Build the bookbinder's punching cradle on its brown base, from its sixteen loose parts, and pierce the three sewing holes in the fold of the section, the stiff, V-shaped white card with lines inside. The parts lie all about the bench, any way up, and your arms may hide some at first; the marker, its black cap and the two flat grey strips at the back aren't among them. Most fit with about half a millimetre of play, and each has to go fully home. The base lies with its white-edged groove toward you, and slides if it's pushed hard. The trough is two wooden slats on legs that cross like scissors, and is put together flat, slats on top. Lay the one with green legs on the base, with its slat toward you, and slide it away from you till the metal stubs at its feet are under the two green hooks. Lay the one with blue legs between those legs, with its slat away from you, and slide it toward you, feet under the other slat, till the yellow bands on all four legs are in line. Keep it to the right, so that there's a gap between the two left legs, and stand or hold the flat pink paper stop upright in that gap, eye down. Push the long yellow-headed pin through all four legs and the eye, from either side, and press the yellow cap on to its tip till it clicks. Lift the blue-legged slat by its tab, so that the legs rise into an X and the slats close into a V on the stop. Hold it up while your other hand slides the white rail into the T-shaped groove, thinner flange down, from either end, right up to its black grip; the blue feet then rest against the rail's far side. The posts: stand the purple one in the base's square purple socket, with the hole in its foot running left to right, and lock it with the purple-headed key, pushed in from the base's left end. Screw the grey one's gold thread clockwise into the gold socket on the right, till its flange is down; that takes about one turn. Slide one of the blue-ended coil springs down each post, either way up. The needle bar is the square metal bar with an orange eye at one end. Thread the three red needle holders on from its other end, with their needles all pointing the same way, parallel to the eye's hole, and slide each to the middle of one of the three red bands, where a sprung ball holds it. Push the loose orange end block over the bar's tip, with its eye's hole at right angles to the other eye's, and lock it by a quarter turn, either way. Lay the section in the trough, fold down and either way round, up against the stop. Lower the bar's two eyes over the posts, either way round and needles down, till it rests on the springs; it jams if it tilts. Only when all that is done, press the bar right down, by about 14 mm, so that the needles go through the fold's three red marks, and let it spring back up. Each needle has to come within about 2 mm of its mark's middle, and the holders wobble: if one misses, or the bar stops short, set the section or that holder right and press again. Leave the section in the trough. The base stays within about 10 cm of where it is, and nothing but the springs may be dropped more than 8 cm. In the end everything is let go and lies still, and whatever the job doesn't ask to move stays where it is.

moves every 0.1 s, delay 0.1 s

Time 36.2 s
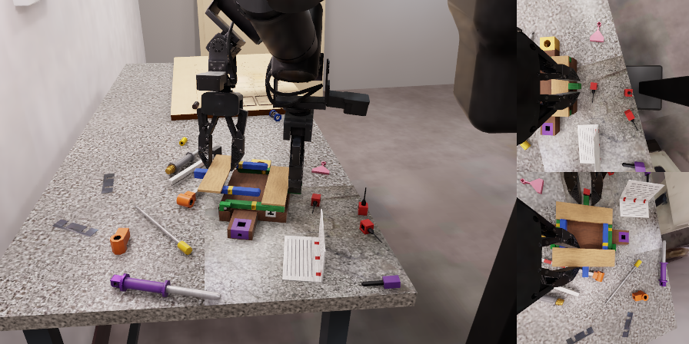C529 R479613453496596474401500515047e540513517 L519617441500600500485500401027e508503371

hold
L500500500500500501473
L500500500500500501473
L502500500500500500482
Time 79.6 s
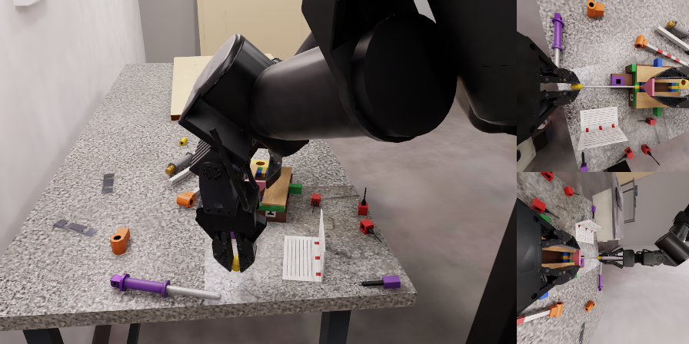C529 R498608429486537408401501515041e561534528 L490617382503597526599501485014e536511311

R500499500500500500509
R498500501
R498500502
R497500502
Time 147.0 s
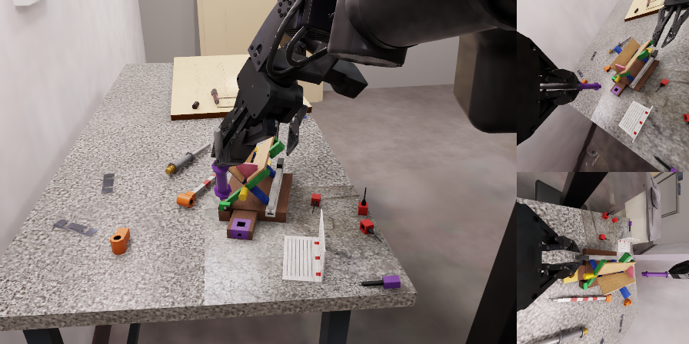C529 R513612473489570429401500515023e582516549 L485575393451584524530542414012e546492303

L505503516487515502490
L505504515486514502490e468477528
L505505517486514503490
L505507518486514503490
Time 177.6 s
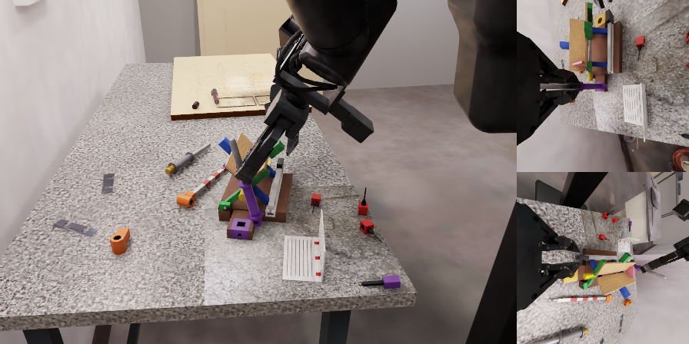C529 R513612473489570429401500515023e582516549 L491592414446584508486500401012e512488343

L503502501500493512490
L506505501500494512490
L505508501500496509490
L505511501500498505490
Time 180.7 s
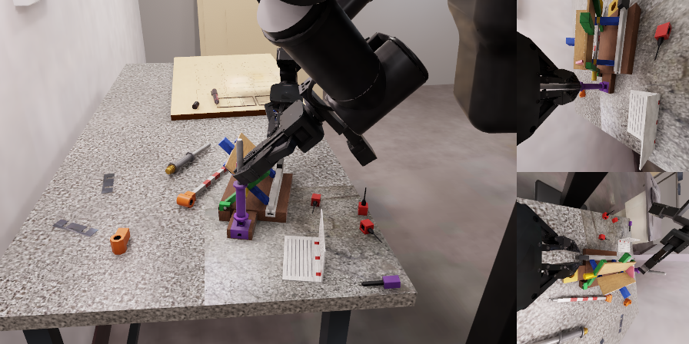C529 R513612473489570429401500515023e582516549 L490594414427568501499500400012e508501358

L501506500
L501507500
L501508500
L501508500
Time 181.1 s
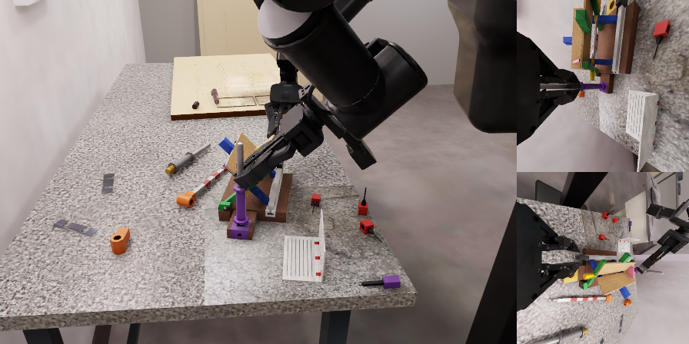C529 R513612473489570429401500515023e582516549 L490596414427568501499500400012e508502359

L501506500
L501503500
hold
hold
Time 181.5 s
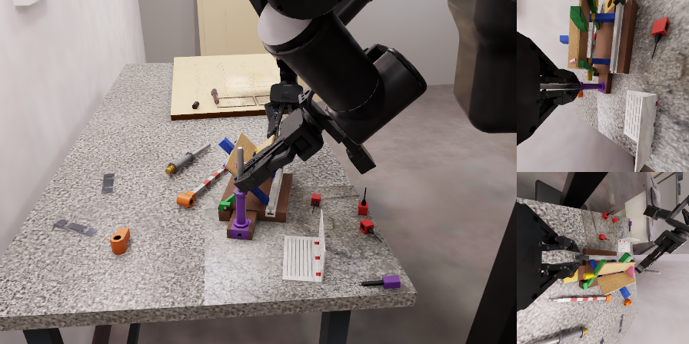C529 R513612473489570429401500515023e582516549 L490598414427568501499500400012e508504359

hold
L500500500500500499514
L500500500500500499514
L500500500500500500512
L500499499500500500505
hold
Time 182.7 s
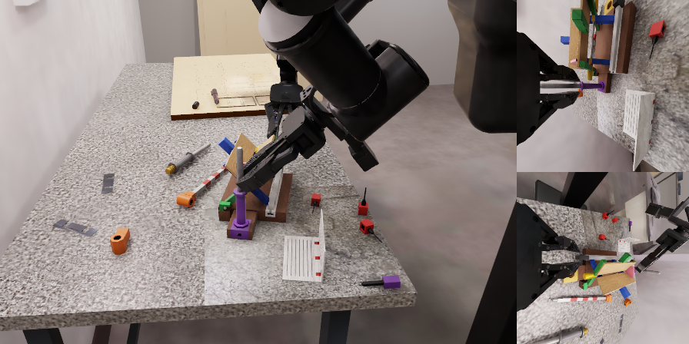C529 R513612473489570429401500515023e582516549 L492596413428569501498500400024e508502358

L508476499
L510471498
L512467497
L512466497e500474504
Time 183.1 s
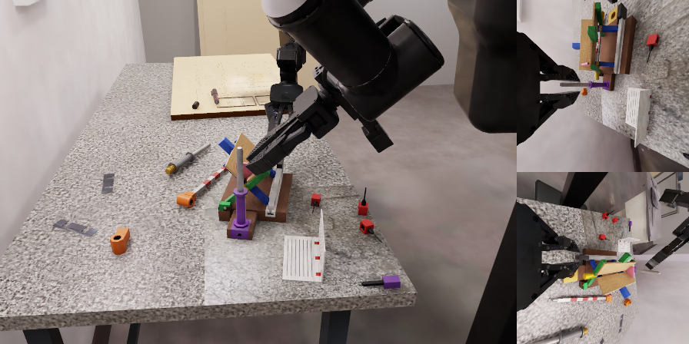C529 R513612473489570429401500515023e582516549 L497586412428569501498500400024e508495357

L505465494503505501500e505464486
L498464491504512502500
L495476488502506502500
L493482489503507503500
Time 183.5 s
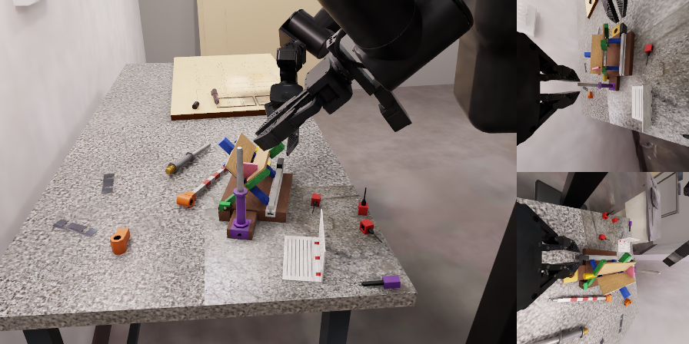C529 R513612473489570429401500515023e582516549 L499574410428569511489504401024e512482349

L495484493505515502500
L493482485505515502500
L491480484505514504500
L491482484505515504506
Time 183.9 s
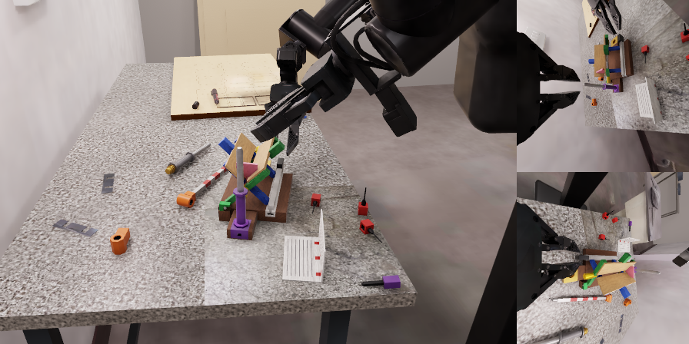C529 R513612473489570429401500515023e582516549 L499569408432567531467510406024e523469332

L492484484504516504506e551467464
L491484483504515504507e547472473
L491485483504514504500
L494488480503515505500
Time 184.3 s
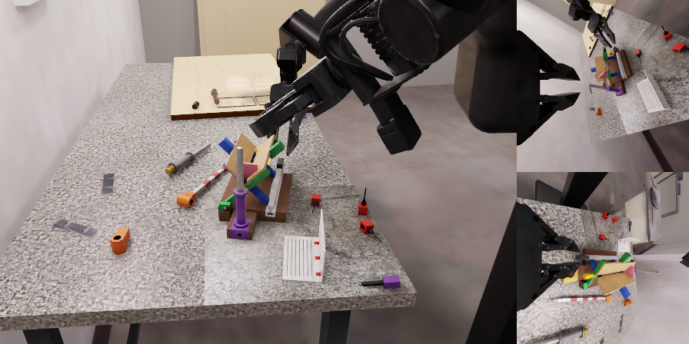C529 R513612473489570429401500515023e582516549 L500564404442562553444517419030e540457320

L498492478503516504500
L506499472502511502500
L513504468501507502500
L514505474500504501500
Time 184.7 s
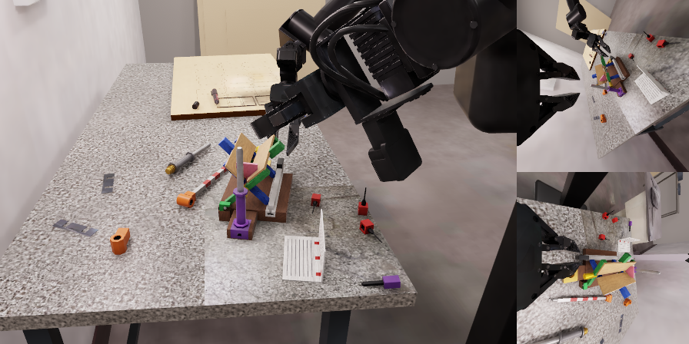C529 R513612473489570429401500515023e582516549 L503562396453557567427518434031e550451317

L515509477498494499506
L522512481498488497506
L521511488499489496500
L520511490498487497500
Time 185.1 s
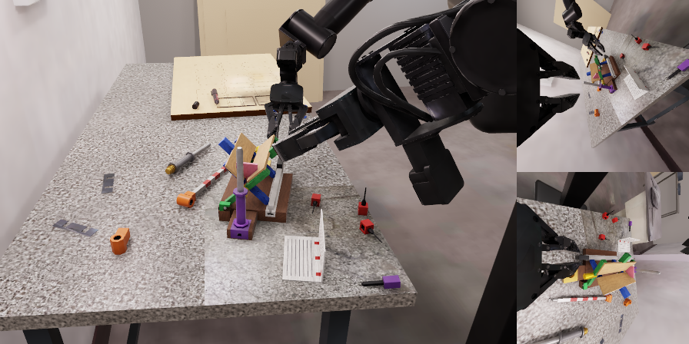C529 R513612473489570429401500515023e582516549 L510566387449559562433518428036e553452314

L523513489496484497500
L528517491496483494500
L527518492496483494500
L528518495496483494500
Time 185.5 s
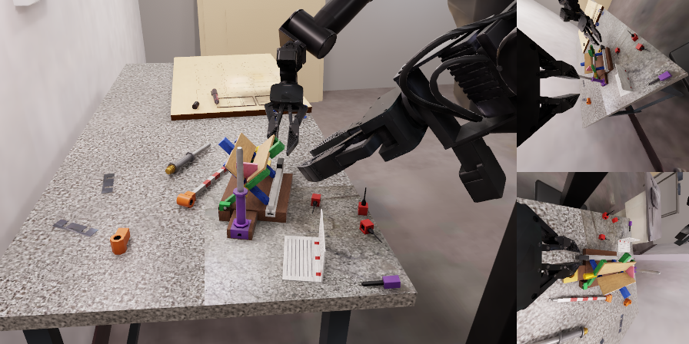C529 R513612473489570429401500515023e582516549 L518572381439565545452514413037e555460308

L529519496495483494500
L530520498495484494500
L531521499496484494500
L520512502499491496500
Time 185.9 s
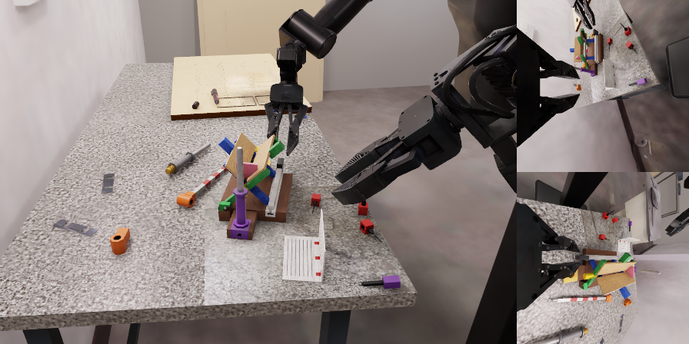C529 R513612473489570429401500515023e582516549 L529580378435573522475507403037e559480299

L520513503498492496500
L525519497494489495500
L524518502498490495500
L523520503499494497500
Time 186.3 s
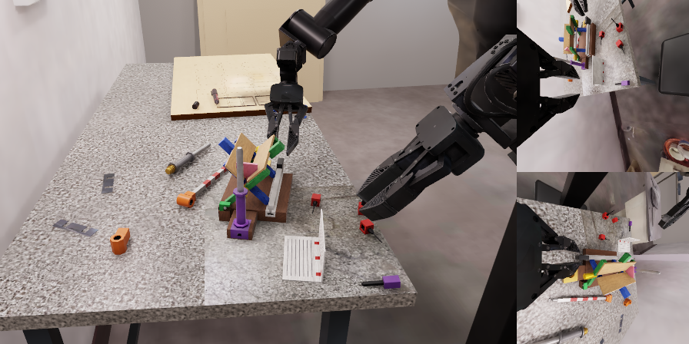C529 R513612473489570429401500515023e582516549 L538586377437578509489502401037e566500295

L526524500498496498500
L531527500499496497500
L530528500499497498500
L529529500
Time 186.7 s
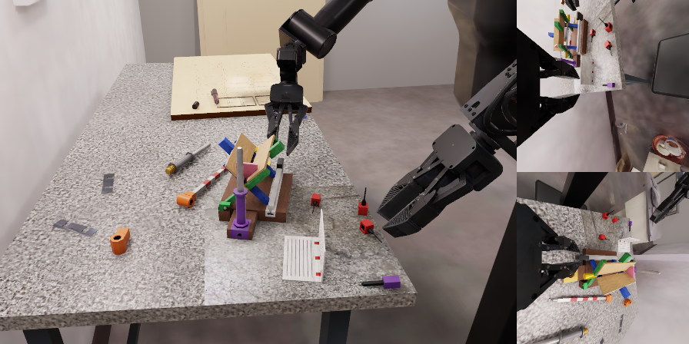C529 R513612473489570429401500515023e582516549 L548595377438579504495501400037e575514296

L526528500
L518519500
L512516501
L509516501
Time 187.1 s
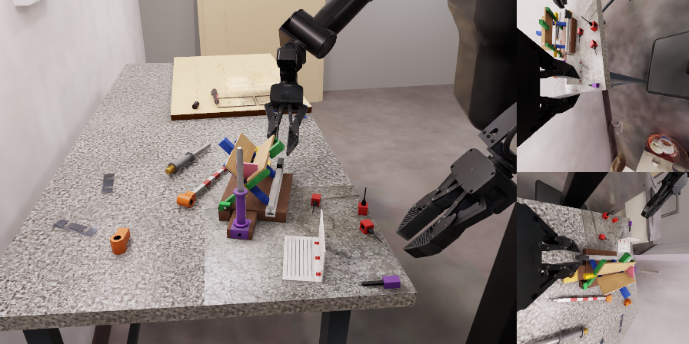C529 R513612473489570429401500515023e582516549 L556604378439579503496500400037e582522298

L508516500
L506513500
L505510500
L504508500
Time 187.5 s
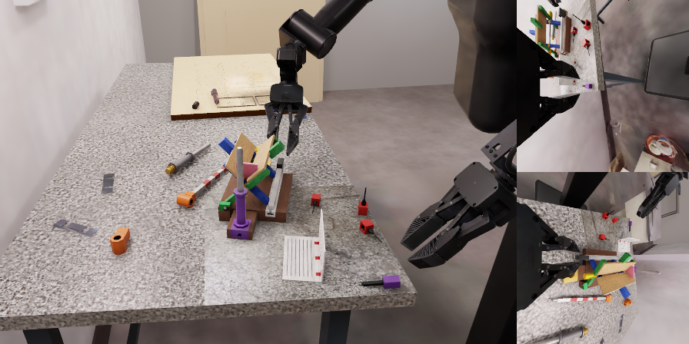C529 R513612473489570429401500515023e582516549 L558609378439579503496500400037e585525299

L504508500
L504508500
L504507500
L504507499
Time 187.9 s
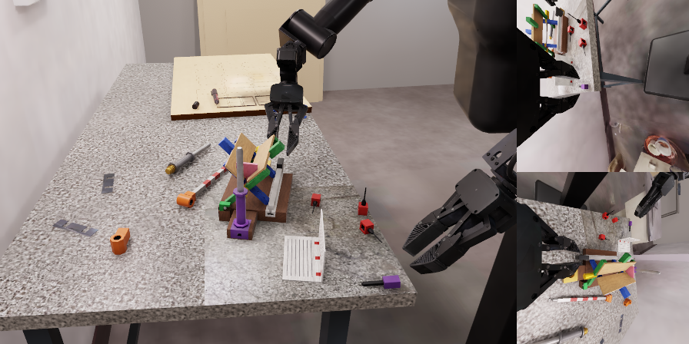C529 R513612473489570429401500515023e582516549 L560612378439579503496500400037e587527300

L502504499
L501502499
hold
hold
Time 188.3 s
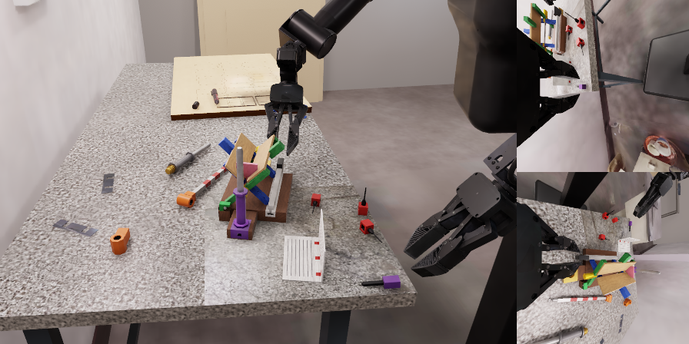C529 R513612473489570429401500515023e582516549 L560614378439579503496500400037e587528300

hold
L495508499500500500490
L491514500500500500490
L487513500500500501493
L489510500
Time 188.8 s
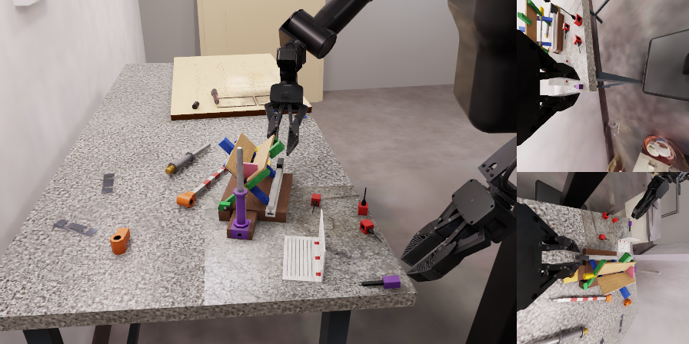C529 R513612473489570429401500515023e582516549 L559617378440580503496500400030e587529301

L491508499
L494505499
L495504500
L495505500
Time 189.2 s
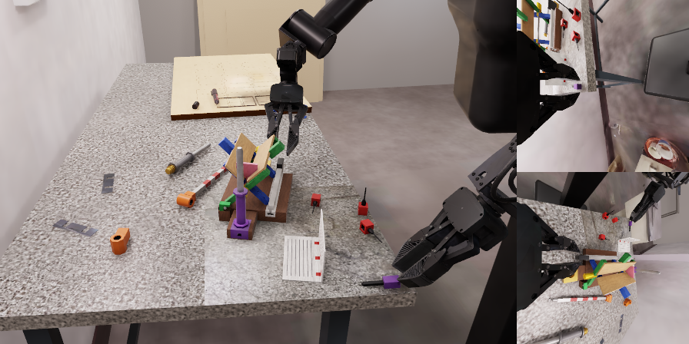C529 R513612473489570429401500515024e582516549 L556620378439580503496501400029e587530301

L494505500
L494505500
L494505500
L496503500
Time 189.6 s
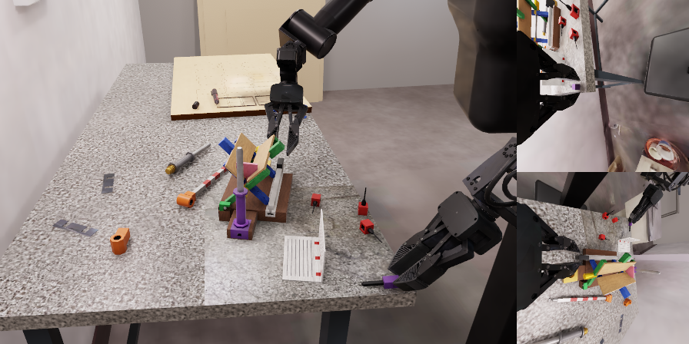C529 R513612473489570429401500515024e582516549 L555622379440580503496501400029e587531302

L497501500
L498500500500500500471
L498500499500500500471
L499500499500500500481
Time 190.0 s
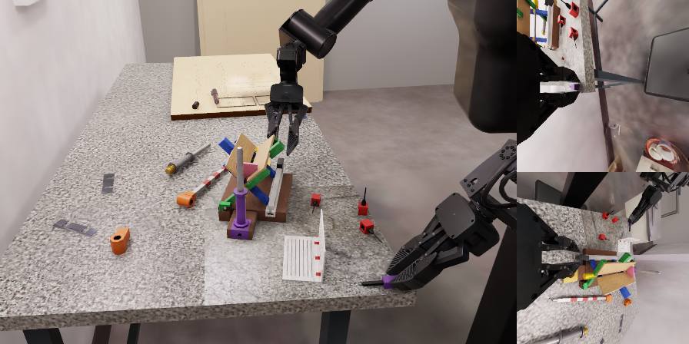C529 R513612473489570429401500515024e582516549 L554623379440580503496501400017e586531302

L499500499500500500485
L499500499500500500485
L499500499500500501485
hold
hold
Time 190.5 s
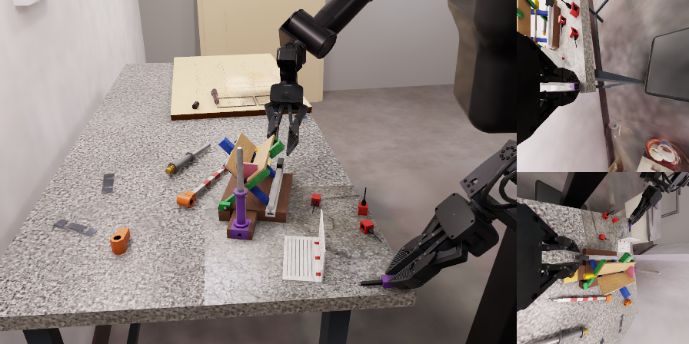C529 R513612473489570429401500515024e582516549 L554623379439579503496501400015e586531302

hold
hold
R489503509508500498500 L499489501
R477506518515500497500 L499478501
R471504513515499499540 L492471502501503500490
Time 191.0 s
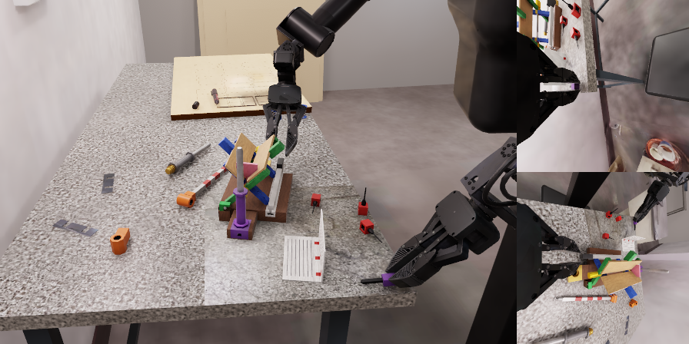C529 R511615477491576435401502516024e580516548 L554620379439579503496501400015e585530301

R474507509514499500540 L484470502500505500490
R479510507512500500533 L480472502500505501490
R489505503506500500515 L475477503501510502490
R496501501501500500506 L471482502501517502490
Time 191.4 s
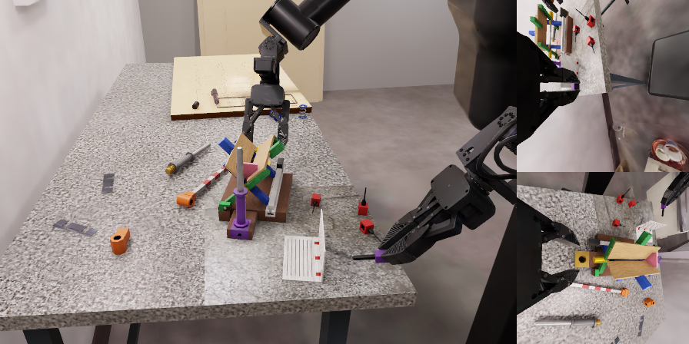C529 R502618480492586450401500516063e572515545 L549610380440579508489502401015e579521298

L466485499500519503490
L466488498500519503490
L467492498500519503490
L467494497500519503490
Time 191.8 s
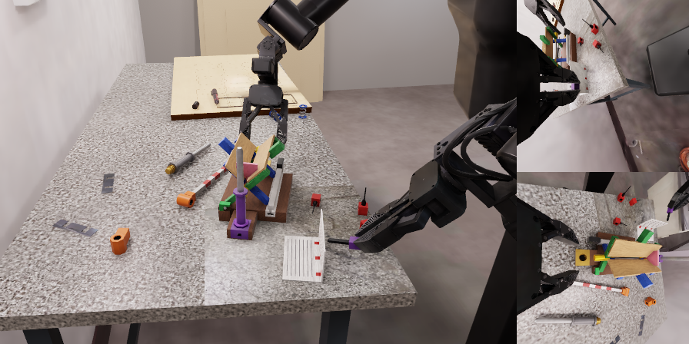C529 R501618481492586450401500516066e571515545 L538605382444578527463505407015e568505295

L466497497500519503490
L466498496499519504490
L466499496499518504490
L467501497500518503490
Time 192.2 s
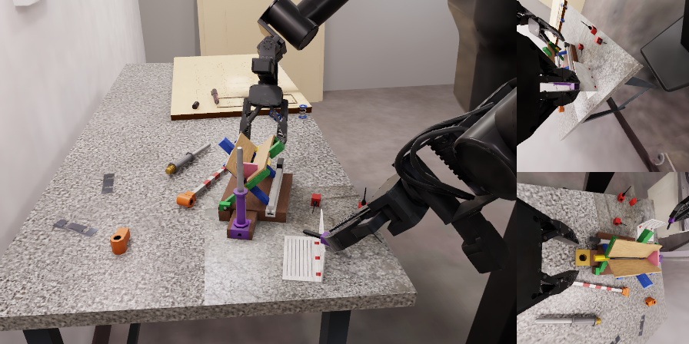C529 R502618481492586450401500516066e571515545 L527605382452576543438505422015e562492296

L467502498500518503490
L467502498500518503490
L467503500501518503490
L467504500501518503490
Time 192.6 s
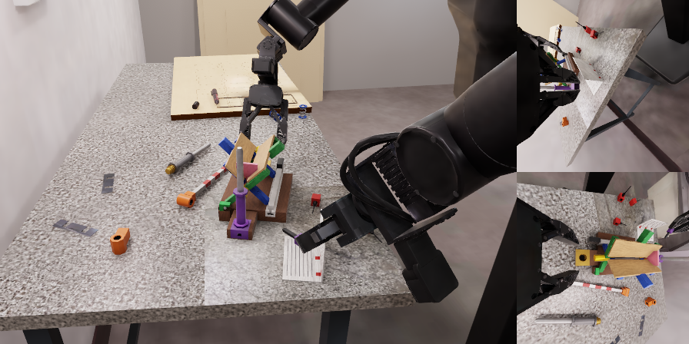C529 R502618481492586450401500516066e571515545 L516606382465575556419505442015e561491296

L467505501501518503490
L467506503501517503490
L467507505502517502490
L468506506502517502490
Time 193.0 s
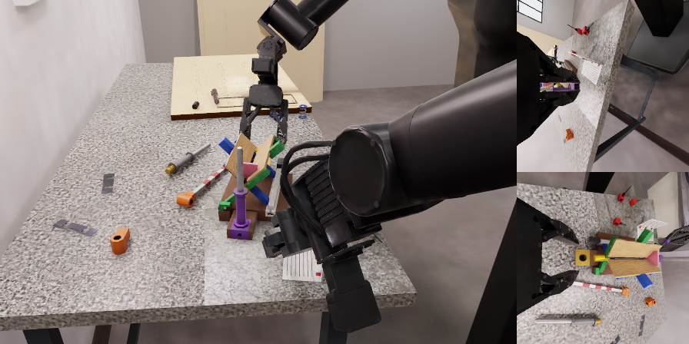C529 R502618481492586450401500516066e571515545 L506610383481574565405504468015e562503297

L466507508502516503490
L467508511503516503490
L469509514504516502490
L473509515503514502490
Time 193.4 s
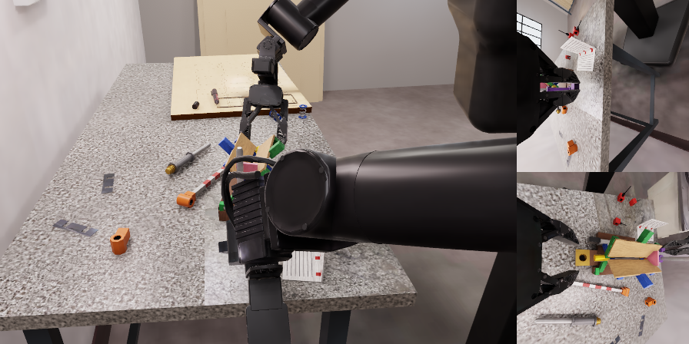C529 R502618481492586450401500516066e571515545 L497615385499573569400503495015e562524302

L478505513502509502490
L485504513502506502490
L490506512501504502490
L494506511501503501490
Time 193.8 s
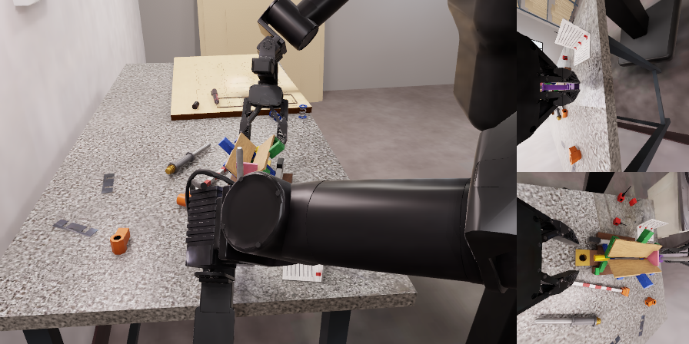C529 R502618481492586450401500516066e571515545 L490618389507571570400501508015e557535310

L495504509501503500490
L495504507500503500490
L496503507e489498504
L496503507501502501490e489496503
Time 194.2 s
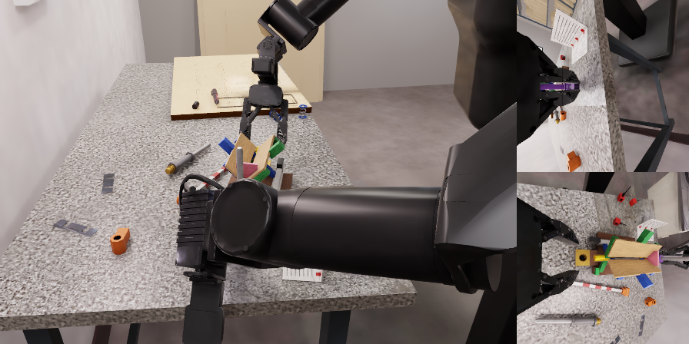C529 R502618481492586450401500516066e571515545 L489621393510571570401501512015e554539313

L495503503
L494502503500502501490
L498501504
L498500502
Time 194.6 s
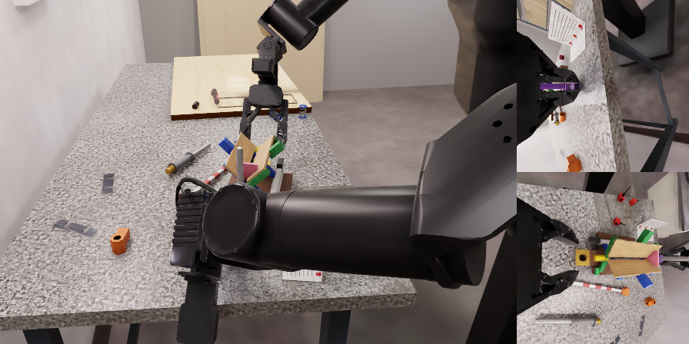C529 R502618481492586450401500516066e571515545 L488622394511571570401501515015e551539315

hold
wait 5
R500505497500499500491 L500500501
R499509495500499500491 L501500502
R500510494500500500492 L501500502
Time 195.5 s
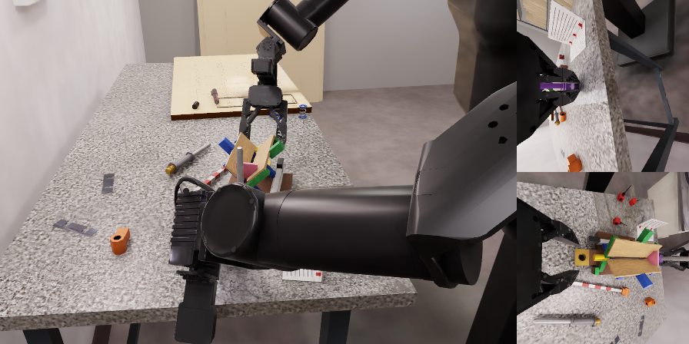C529 R501619480493586450401500515062e571515545 L488622395511570570401500516015e551539315

R500507497
R501506498 L501500501e496494498
R500506498 L501500502e495493497
R500507497
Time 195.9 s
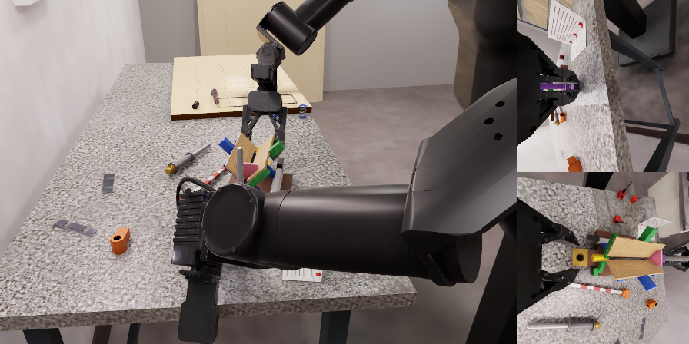C529 R501621478492586450401500515057e569517543 L489623395511570570401501515015e550538315

R500507497 L500498500
R500507497 L500498501
R500505498
R500502500
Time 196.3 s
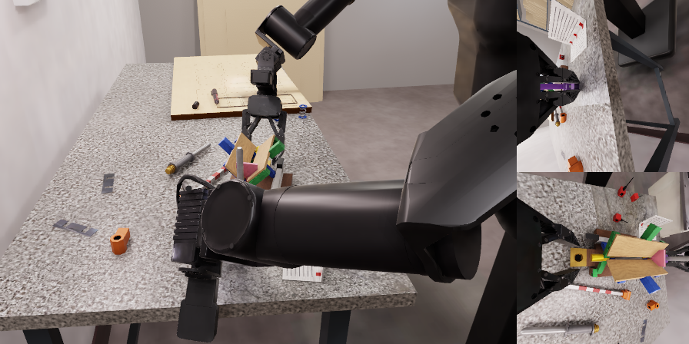C529 R501623477493586450401500515057e568518543 L489622396511570570401500516015e550537315

R500501501
hold
L500500501
L500500501
L501500503
L501500504
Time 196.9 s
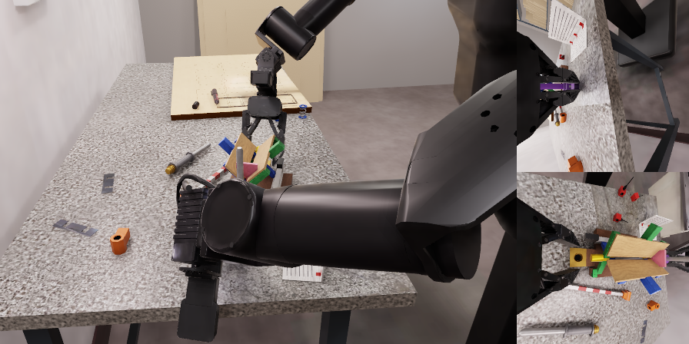C529 R501624477493586450401500515057e568518542 L489622396511571570401500516015e550537315

L501500505
L501500505
L501500506e495496500
L501500506e494495500
